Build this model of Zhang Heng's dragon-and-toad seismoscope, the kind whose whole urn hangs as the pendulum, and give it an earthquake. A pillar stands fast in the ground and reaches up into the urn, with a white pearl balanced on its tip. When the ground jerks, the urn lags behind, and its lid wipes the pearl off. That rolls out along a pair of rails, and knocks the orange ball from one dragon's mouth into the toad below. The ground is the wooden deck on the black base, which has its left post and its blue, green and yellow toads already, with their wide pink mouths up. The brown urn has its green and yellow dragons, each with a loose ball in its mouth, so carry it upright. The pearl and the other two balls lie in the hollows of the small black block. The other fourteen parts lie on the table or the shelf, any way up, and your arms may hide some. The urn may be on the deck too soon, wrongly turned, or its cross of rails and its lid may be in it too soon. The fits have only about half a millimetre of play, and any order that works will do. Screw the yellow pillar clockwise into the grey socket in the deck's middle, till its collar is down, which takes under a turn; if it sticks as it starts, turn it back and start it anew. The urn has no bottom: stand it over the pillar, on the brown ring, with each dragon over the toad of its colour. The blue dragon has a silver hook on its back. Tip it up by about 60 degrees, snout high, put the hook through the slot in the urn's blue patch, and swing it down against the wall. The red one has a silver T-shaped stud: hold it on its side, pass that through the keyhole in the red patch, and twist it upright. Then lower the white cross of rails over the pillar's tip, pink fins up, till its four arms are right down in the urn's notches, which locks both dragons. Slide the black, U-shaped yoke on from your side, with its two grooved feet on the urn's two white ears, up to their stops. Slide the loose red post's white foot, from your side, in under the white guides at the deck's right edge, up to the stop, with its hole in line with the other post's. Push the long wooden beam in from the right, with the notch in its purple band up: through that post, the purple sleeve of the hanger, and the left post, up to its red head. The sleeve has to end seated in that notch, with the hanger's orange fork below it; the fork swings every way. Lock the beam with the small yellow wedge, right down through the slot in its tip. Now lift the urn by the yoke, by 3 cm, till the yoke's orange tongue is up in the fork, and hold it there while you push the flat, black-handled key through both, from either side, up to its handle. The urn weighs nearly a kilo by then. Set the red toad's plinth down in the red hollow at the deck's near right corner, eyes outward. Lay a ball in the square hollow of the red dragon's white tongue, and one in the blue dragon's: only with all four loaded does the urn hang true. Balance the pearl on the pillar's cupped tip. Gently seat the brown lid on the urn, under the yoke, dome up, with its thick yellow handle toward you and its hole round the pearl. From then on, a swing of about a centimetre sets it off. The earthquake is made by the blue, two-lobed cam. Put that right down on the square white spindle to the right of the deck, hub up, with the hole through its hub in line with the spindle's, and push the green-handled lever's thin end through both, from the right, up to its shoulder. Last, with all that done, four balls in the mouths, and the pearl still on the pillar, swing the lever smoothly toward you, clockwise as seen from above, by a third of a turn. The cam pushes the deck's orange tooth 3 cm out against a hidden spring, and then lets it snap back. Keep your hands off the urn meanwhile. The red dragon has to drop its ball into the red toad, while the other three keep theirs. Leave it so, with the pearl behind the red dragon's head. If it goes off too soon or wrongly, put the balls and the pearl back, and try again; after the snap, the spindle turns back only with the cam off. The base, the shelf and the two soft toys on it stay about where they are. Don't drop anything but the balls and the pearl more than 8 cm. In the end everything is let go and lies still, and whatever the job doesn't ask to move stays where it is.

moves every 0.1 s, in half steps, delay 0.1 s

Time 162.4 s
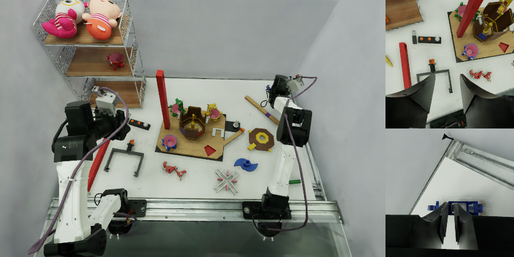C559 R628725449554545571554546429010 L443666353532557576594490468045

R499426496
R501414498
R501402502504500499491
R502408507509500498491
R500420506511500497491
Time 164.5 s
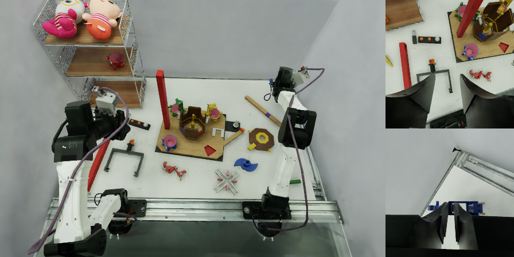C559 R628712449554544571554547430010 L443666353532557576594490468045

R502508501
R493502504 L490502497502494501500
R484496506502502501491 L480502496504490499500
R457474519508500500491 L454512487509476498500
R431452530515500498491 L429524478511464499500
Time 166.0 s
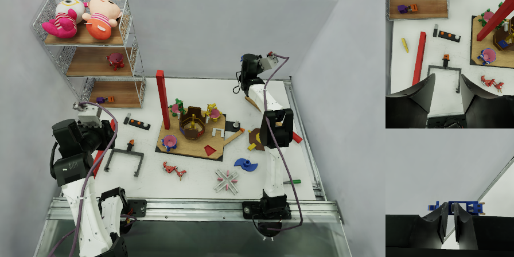C559 R578682461548516586559566454010 L430670348511551585599491492045

R353354477544494521491
R355352469543494523491
R358352458543494525491
R359354448542492528491
R362358438541490530491
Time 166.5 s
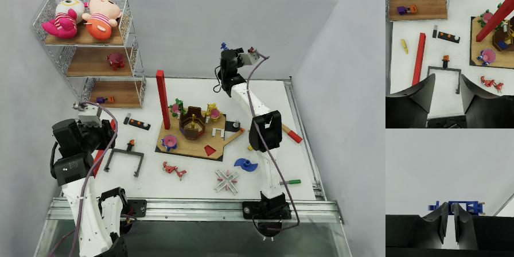C559 R550664457543501590554579473010 L430670348512550586599491492045

R366360429541490532491
R371356420540490534491
R374352410539488538491
R379350399539488540491
R383356392536486541491
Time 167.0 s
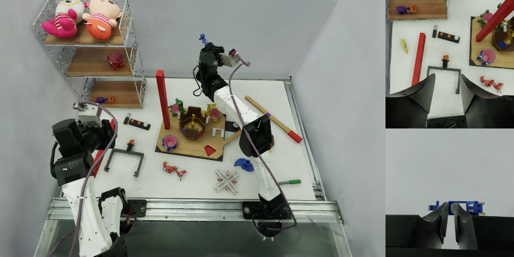C559 R524647445539490592542591492010 L430670348512551585599491492045

R391362384534486543491
R397364379531484544491
R406370376529484546491
R415376374527484545491
R425388377523484544491
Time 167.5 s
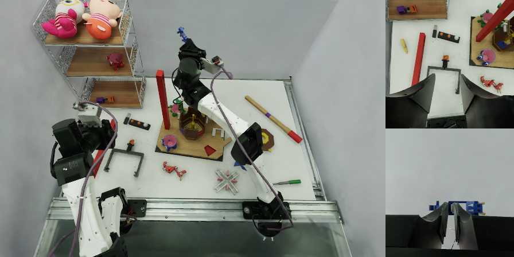C559 R501631426534483593520597510010 L430670348512551585599491492045

R430398380520482541491
R429412382516478538491
R422424385516476533491
R408442383513470529491
R397450378512468524491
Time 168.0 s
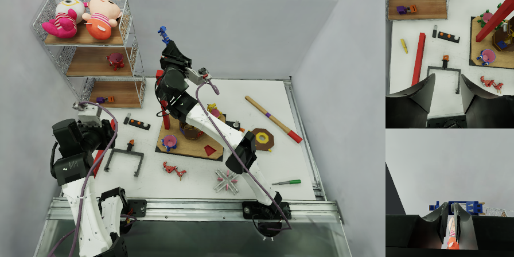C559 R486619405528482594498598520010 L430670348512551585599491492045

R386466372509464521491
R379478368507462519491
R375492367506460516491
R372506366505460512491
R375520367504460507491
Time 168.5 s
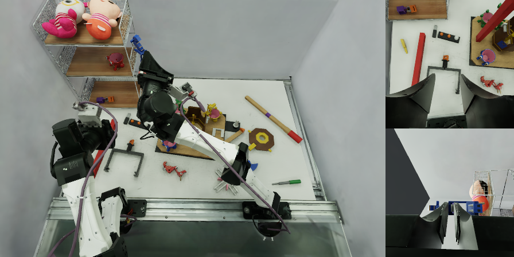C559 R468612380511479597479595523010 L430670348512551585599491492045

R380522364502462507491
R395532385499468487491
R405546409498476470491
R428574461494490434491
R442598500492500402491
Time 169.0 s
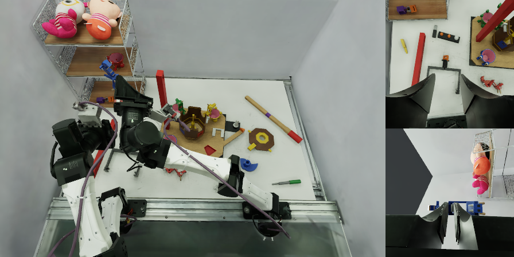C559 R453614358494480598476595518010 L430670348512551585599491492045

R460620524491506377491
R478628533489508362491
R492622527494504359491
R508594517498496366491
R512582510502484376491
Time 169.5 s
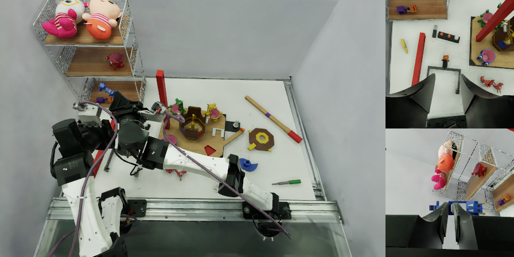C559 R449637364492492599546588511010 L430670348512551585599491492045

R509574511503474385491
R515584519505466387491
R522598527504462389491
R532616526502458388491
R538618521501456392491
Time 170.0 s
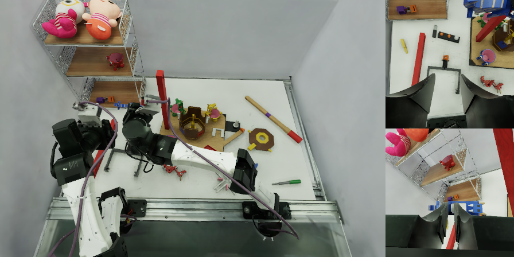C559 R454657370477502597589541520010 L430670348512551585599491492045

R546616513499454400491
R550610506499452406491
R558604500497452416491
R562600495495452422491
R565594489495452430491
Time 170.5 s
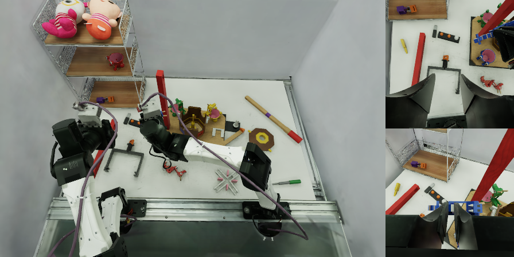C559 R467682374463523590591487540010 L430670348512551585599491492045

R567592484493454436491
R562578480492458446491
R552564479494462457491
R540544482495468467491
R535532487494474476491
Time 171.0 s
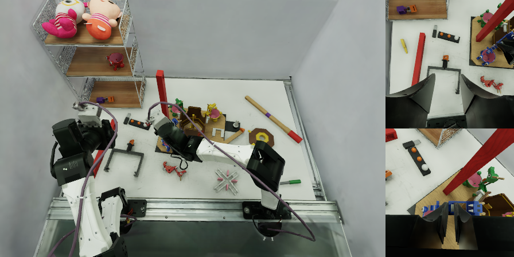C559 R481701373458542580571460558010 L430670348512551585599491492045

R530514498496482486491
R529504506496486493491
R525494507496490499491
R524490511
R521490512
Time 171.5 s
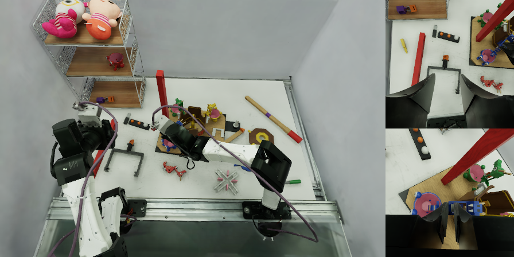C559 R485704372453546575563458565010 L430670348512551585599491492045

R520492512
R518494509
R518496509
R518494509501506498491
R517498507501506498491
